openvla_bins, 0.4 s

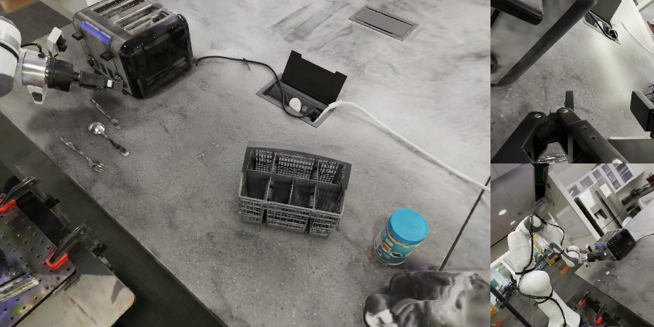R -342 -205 953, 90 13 42, 41 9 -91, 60. Camera 750, 0 -60 -80

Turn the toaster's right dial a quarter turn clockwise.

103 119 155 114 123 115 173
